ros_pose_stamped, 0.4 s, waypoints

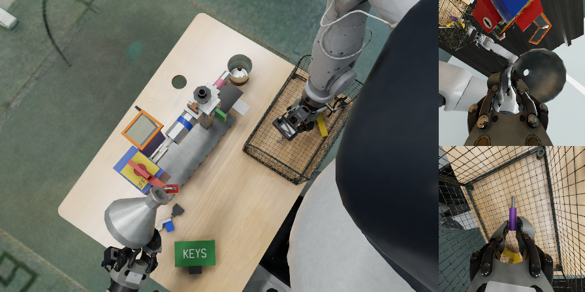R 178 -240 51, 0 47 -88, 94 -31 -16, 15. L 331 201 327, 16 -99 0, 76 12 64, 3. Camera 220 101 1107, 11 -17 -98, -84 -54 0
right_pose: {position: {x: 0.1783, y: -0.2402, z: 0.0505}, orientation: {x: -0.796, y: -0.555, z: -0.139, w: 0.196}}
right_gripper: {position: 0.0149}
left_pose: {position: {x: 0.3307, y: 0.2013, z: 0.3265}, orientation: {x: 0.614, y: 0.350, z: -0.250, w: 0.662}}
left_gripper: {position: 0.0034}

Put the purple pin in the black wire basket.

right_pose: {position: {x: 0.1783, y: -0.2402, z: 0.0365}, orientation: {x: -0.797, y: -0.554, z: -0.137, w: 0.199}}
right_gripper: {position: 0.0000}
left_pose: {position: {x: 0.3309, y: 0.2013, z: 0.3267}, orientation: {x: 0.620, y: 0.346, z: -0.248, w: 0.659}}
left_gripper: {position: 0.0000}
